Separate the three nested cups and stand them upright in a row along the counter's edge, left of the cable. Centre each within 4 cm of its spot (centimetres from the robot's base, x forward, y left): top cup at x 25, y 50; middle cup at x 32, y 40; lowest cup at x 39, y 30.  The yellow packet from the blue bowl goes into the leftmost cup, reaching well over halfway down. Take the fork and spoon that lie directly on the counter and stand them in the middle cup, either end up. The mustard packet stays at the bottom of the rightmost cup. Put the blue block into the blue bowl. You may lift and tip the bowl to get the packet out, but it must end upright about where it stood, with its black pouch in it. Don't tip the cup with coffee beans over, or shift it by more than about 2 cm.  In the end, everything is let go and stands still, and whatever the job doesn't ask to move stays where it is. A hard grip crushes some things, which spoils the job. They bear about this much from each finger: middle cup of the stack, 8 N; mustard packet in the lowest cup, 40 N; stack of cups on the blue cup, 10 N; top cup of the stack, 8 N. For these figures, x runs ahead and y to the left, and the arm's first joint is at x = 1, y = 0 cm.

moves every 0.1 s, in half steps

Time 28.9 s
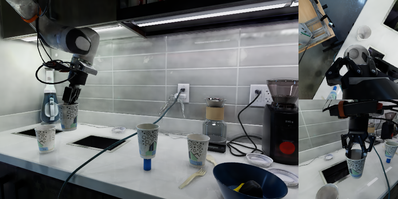C505 R410530431469595493487503599050e402432324

R458590503506508500500
R473590502504508501500
R487584502504506501500
R493578502504506501500
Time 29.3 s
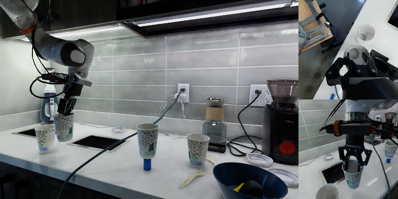C505 R406542431470595493488503599050e403433327

R497568500504506501500
R499562499504506501500
R500554497506504500500
R499548496506504500500
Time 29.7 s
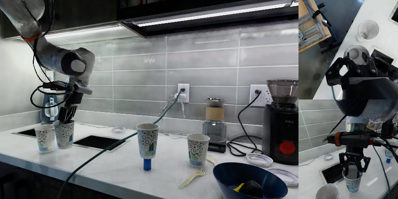C505 R406550432469595493489503599050e405434330

R499544496506502500500
R499540496506502500500
R500536494
R501534496
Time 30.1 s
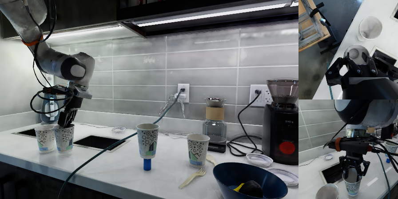C505 R405554432469595494490503599050e406435332

R503530494
R503528494
R503526494
R501526493
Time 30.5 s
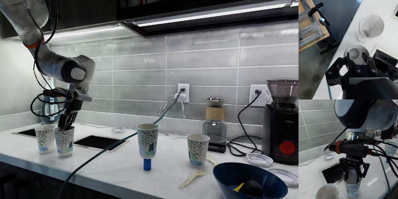C505 R405556432468595494490503599050e406435333

R501520493
R503518491
R504514493506500500486
R504512493506500500486
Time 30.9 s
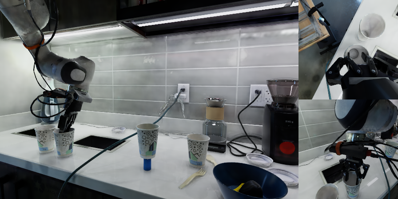C505 R405557432468595494490503599043e406435333

R504512493506500500489
R504512493
R503510491
R500500500500500500500
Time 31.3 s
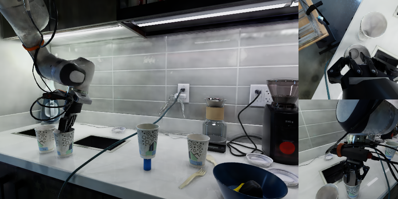C505 R405559432469595495490502599036e406435333

R500500500
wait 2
R501470501
R503444503
R507406501
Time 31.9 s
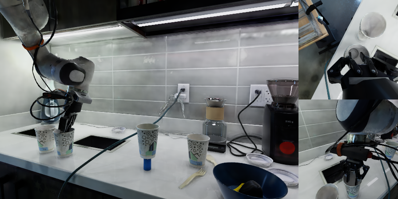C505 R405557432469595496489501599036e406435332

R511374497
R548360482
R583360469499504501500
R628390454
